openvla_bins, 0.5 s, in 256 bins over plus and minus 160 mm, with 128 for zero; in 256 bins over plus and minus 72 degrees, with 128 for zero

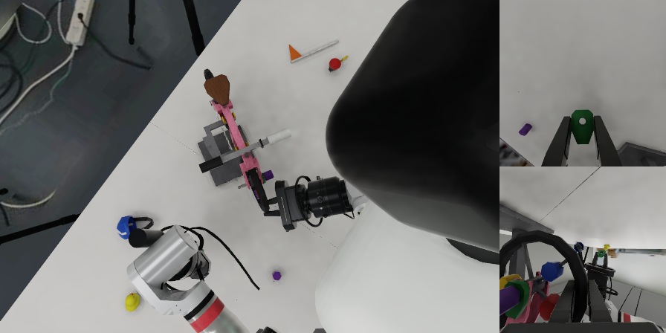R 45 105 808, -92 23 32, 20 97 -10, 17. L -138 227 829, 0 29 96, -66 -72 22, 29. Camera 928, 0 -16 -99

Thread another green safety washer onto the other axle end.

128 128 128 128 128 128 0 174 44 116 162 178 136 0
